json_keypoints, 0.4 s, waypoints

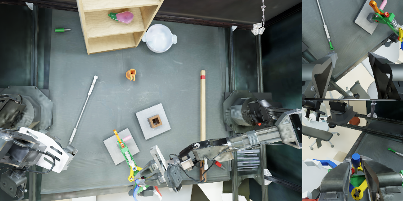R -223 69 182, -43 86 -28, 89 45 0, 12. L -97 288 225, -19 -37 -91, -45 -79 41, 55. Camera -4 200 850, 6 -26 -96, -1 -97 26
{"right": {"points": [-171.2, -33.8, 214.6, -237.1, 62.2, 181.5, -208.3, 76.7, 181.6]}, "left": {"points": [-74.0, 331.6, 334.3, -114.0, 257.9, 240.5, -79.9, 317.5, 209.5]}}

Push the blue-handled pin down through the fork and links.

{"right": {"points": [-172.9, -31.5, 214.7, -233.9, 66.9, 181.5, -215.7, 76.1, 181.6]}, "left": {"points": [-73.9, 331.7, 334.3, -114.2, 257.6, 240.9, -79.8, 317.7, 209.3]}}
